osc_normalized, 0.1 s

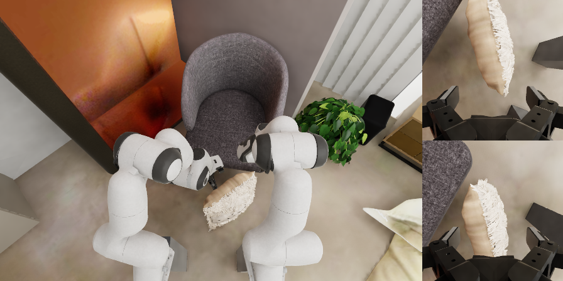R 469 -265 681, -13 -1 -99, -91 -40 12, 85. L 368 -10 691, -2 -18 -98, -92 -39 8, 85. Camera -82 -36 1961, 48 2 -88, 1 -100 -2

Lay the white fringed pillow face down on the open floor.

[0.016, -0.001, -0.068, 0.000, 0.006, 0.024, -1.00, 0.002, -0.025, -0.067, -0.013, 0.004, 0.020, -1.00]
